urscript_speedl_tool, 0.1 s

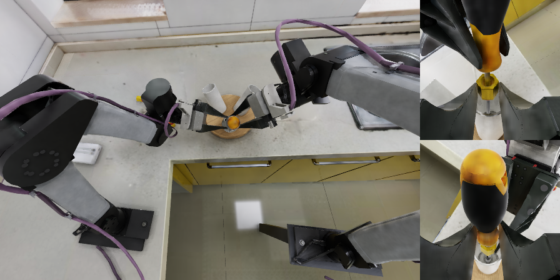R 38 380 216, -91 32 -28, -40 -43 81, 24. L 32 428 245, 98 1 -22, -20 48 -86, 25. Camera 555, -4 91 41, 100 5 0

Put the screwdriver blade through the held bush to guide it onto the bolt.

speedl(in_tool([-0.001, -0.008, 0.014, 0.00, 0.00, 0.00]), a=5) # right
rq_move(255) # right
speedl(in_tool([0.000, 0.000, 0.000, 0.00, 0.00, 0.00]), a=5) # left
rq_move(255) # left
